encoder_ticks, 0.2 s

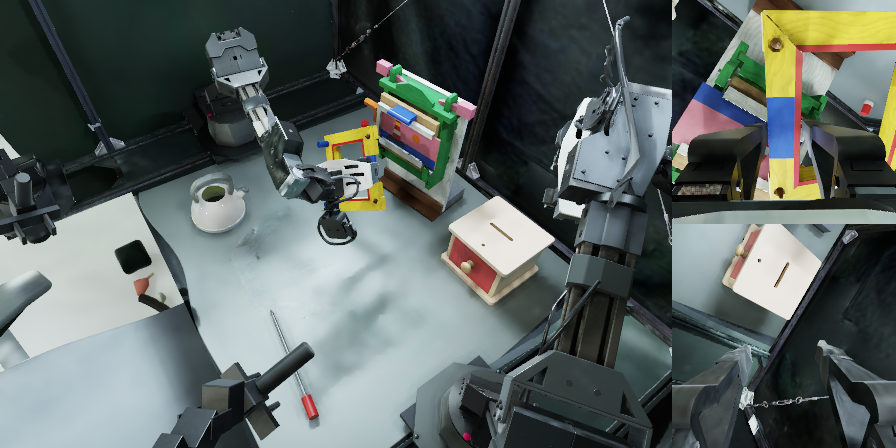R joints -56 -38 12 1 88 90, 185 -326 359, 37 27 -89, 72 52 46, 47. L joints -9 40 -30 56 104 38, 104 -11 191, 85 20 -48, -44 77 -47, 25. Camera -311 -529 794, 35 55 -76, 84 -55 -1
1415,1614,2180,2057,3054,3071,47,1951,2501,1703,2686,3235,2479,25

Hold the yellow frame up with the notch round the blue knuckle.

1415,1614,2180,2057,3054,3071,48,1955,2518,1685,2761,3256,2380,0
